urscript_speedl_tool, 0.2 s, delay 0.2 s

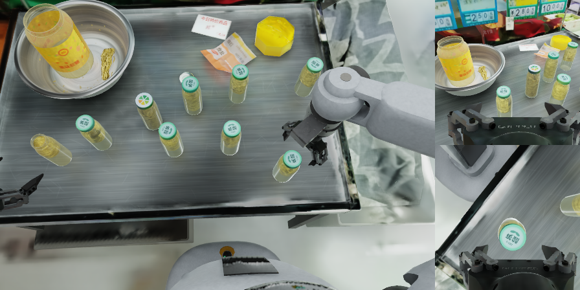R 215 820 277, -5 100 -4, -65 0 76, 89. L -425 671 197, 28 57 77, 93 2 -36, 102. Camera 1015, 0 94 34, 100 0 0

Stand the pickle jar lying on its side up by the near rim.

speedl(in_tool([0.001, 0.001, 0.002, 0.02, 0.01, -0.03]), a=5) # right
rq_move(19) # right
speedl(in_tool([0.000, 0.000, 0.000, 0.00, 0.00, 0.00]), a=5) # left
rq_move(0) # left
